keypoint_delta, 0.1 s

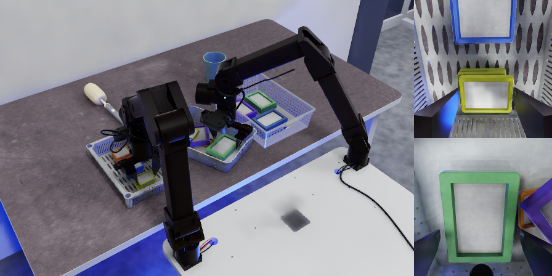R 61 925 1105, 2 100 1, -80 1 59, 84. L -176 920 940, -1 100 -1, 82 1 57, 57. Camera 955, 0 64 77, 100 0 0

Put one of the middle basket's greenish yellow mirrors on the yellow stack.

R499507499490500505507499492 L499505499508501507488499493
